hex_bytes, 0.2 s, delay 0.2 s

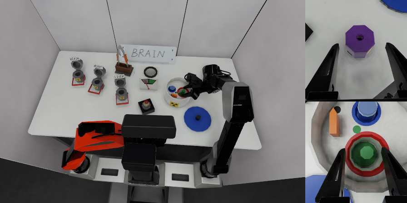R 203 805 501, -67 71 21, 31 1 95, 47. L 68 841 301, 53 52 67, 79 0 -62, 65. Camera 899, 2 88 48, 100 -2 0

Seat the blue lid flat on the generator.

5FB6D17558C67566C088B8008008008008008005C1
